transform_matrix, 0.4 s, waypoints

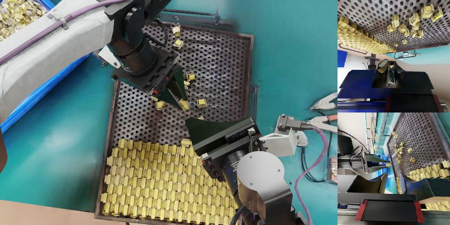R 330 10 107, 74 53 -42, -16 -46 -87, 41. L 370 62 102, -13 -43 -90, 96 -30 1, 12. Camera 154 8 751, 28 9 -96, 31 -95 0
right matrix: 0.652 -0.163 0.740 0.330 -0.713 -0.464 0.526 0.010 0.258 -0.871 -0.419 0.107; gripper: 0.041
left matrix: 0.268 0.955 -0.127 0.370 0.855 -0.296 -0.426 0.062 -0.444 0.006 -0.896 0.102; gripper: 0.012

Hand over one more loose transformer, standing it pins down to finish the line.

right matrix: 0.621 -0.153 0.768 0.343 -0.737 -0.447 0.507 0.012 0.266 -0.881 -0.391 0.113
left matrix: 0.255 0.955 -0.148 0.365 0.845 -0.295 -0.445 0.060 -0.469 -0.012 -0.883 0.109; gripper: 0.000
